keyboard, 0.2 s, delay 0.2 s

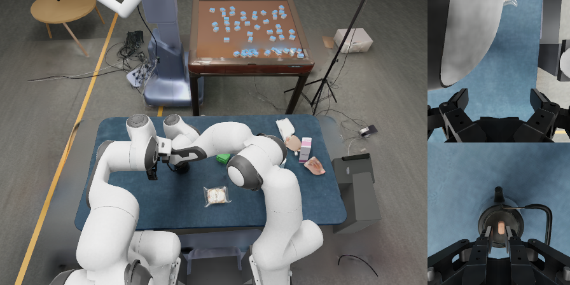R -176 1157 645, 0 100 -1, -81 0 -59, 18. L -245 952 477, -1 100 -2, 1 -2 -100, 85. Camera 1263, 0 84 54, 100 0 0

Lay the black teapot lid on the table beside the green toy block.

R> f6 w1
